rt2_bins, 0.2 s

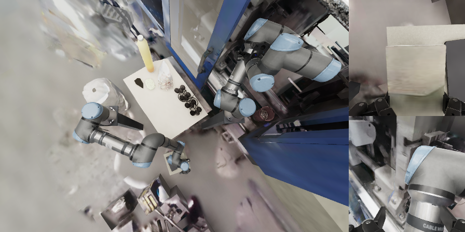R 259 -428 1520, 81 -21 -54, -18 -98 11, 88. L -422 -109 639, 1 1 -100, -28 96 0, 71. Camera -197 -26 2188, 17 0 -99, -2 -100 0

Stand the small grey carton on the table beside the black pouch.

0 128 128 128 128 128 128 0 128 128 132 128 128 128 165
